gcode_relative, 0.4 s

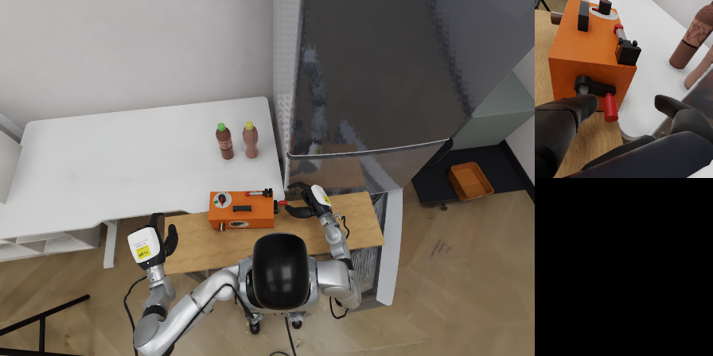R 330 -66 110, 26 91 -33, 95 -17 27, 65, tips -19 85 194, -20 163 201, -18 101 111, -37 101 107, -57 105 101. L 210 353 221, 84 -22 -50, 54 48 69, 37, tips 10 95 192, 12 148 197, 12 102 112, 31 108 109, 50 113 101. Camera -112 24 1120, 46 -1 -89, -3 -100 -1

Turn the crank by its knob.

T1 G91 G1 X-1.1 Y1.2 Z-0.8 A0.2 B0.2 C0.3 S72.0
T2 G91 G1 X0.0 Y0.0 Z0.0 A0.0 B0.0 C0.0 S42.0
